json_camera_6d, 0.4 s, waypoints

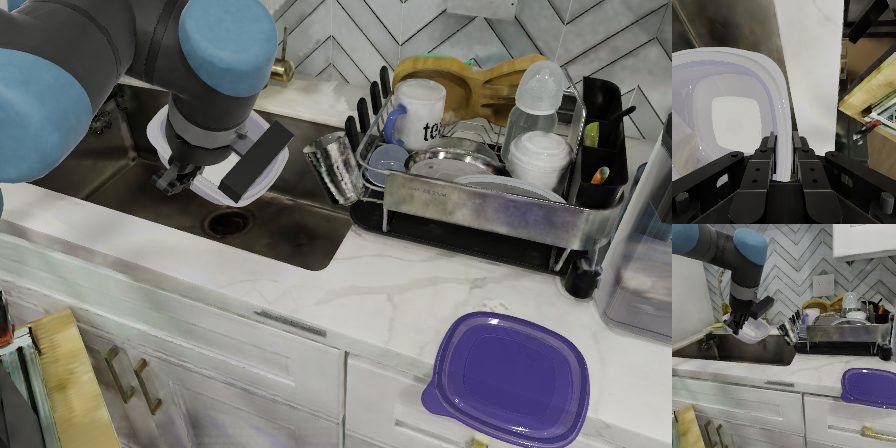R -181 -65 681, -35 28 89, -53 72 -44, 12. Camera 559, 0 -76 -66
{"arm": {"position": [-0.181, -0.065, 0.681], "rotation": [0.769, 0.631, 0.102, -0.534, 0.723, -0.438], "gripper": 0.012}}

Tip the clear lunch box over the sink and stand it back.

{"arm": {"position": [-0.195, -0.082, 0.705], "rotation": [0.400, 0.797, 0.453, -0.633, 0.597, -0.493], "gripper": 0.000}}
